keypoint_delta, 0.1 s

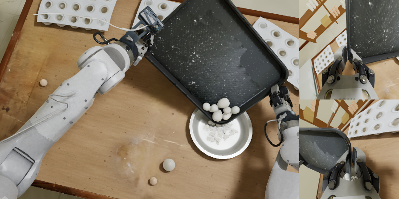R 396 969 383, -3 33 94, 67 70 -22, 7. L 0 847 502, 49 51 71, 66 31 -68, 7. Camera 1111, 0 94 33, 100 0 0

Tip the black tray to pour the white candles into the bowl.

R503507486513484505503476509 L510487491500486510511489500
